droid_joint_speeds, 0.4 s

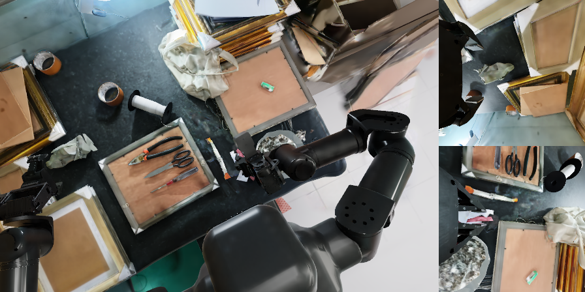R joints -46 -61 86 -149 -113 8 -86, 274 -125 64, 44 4 -90, 9 -100 0, 27. L joints -23 86 -35 -102 170 -4 45, 507 475 133, 57 -7 -82, 80 -21 57, 104. Camera 225 -3 967, 13 -7 -99, -43 -90 0

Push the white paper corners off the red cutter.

[0.01, 0.12, 0.03, 0.36, 0.08, 0.08, 0.23, 0.76, 0.00, 0.00, 0.00, 0.00, 0.00, 0.00, 0.00, 0.03]
